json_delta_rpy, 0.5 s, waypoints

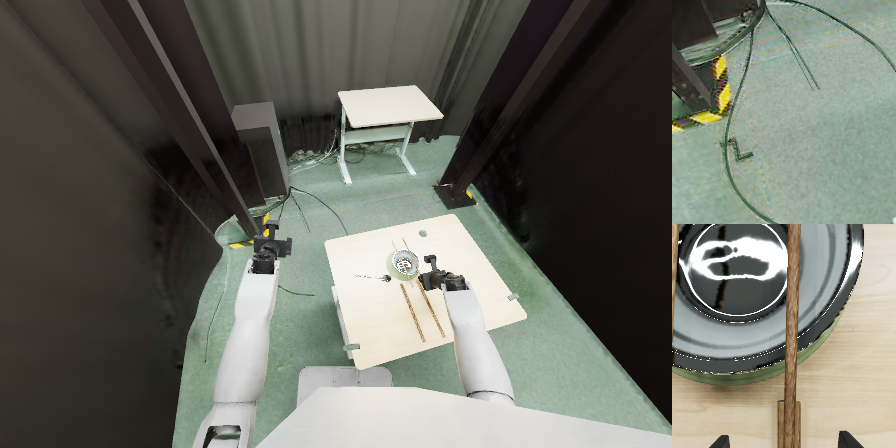R 511 -340 87, 49 12 -86, 24 -97 1, 41. L 590 295 274, 79 10 -61, 0 -99 -15, 89. Base. Camera 159 59 999, 57 0 -82, 0 -100 1

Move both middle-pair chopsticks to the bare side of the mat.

{"right": {"position": {"x": -47.4, "y": -12.3, "z": -15.2}, "rotation": {"roll": -0.4, "pitch": 0.6, "yaw": -0.1}, "grip": 0.47}, "left": {"position": {"x": 0.0, "y": 0.1, "z": 0.0}}, "base": {"forward": 0.0, "left": 0.1, "turn_left": 0.0}}
